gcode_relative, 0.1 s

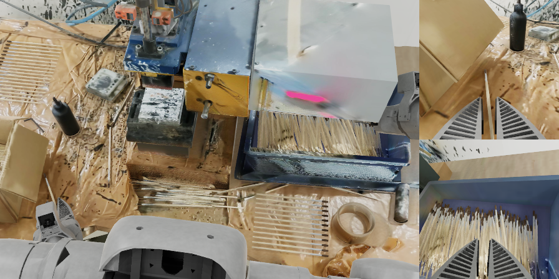R 630 -322 155, 53 37 -76, 23 -93 -30, 15. L 380 395 16, 77 40 -50, 47 -88 0, 18. Camera -172 -56 1147, 57 7 -82, 12 -99 0

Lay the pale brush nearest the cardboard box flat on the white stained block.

T1 G91 G1 X-0.2 Y-0.8 Z1.0 A0.2 B0.2 C-0.2 S16.0
T2 G91 G1 X-0.1 Y-0.7 Z-1.8 A0.0 B0.0 C0.0 S19.9
